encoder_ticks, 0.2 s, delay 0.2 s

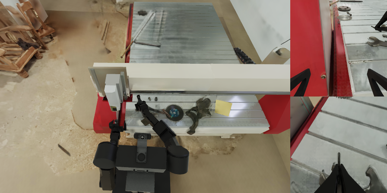R joints -39 -2 48 -67 -26 -20 52, 570 67 61, 62 30 -72, 42 -91 -1, 4. L joints -16 -4 2 115 5 -1 -29, 372 226 79, 94 -1 -35, -1 -100 0, 99. Camera -187 -18 1351, 55 2 -83, 5 -100 1
1604,2028,2597,1290,1752,1825,2637,4,1864,2000,2073,3356,2100,2040,1716,99

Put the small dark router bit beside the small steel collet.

1508,2019,2571,1487,1690,1951,2565,0,1862,1997,2075,3356,2104,2038,1717,99
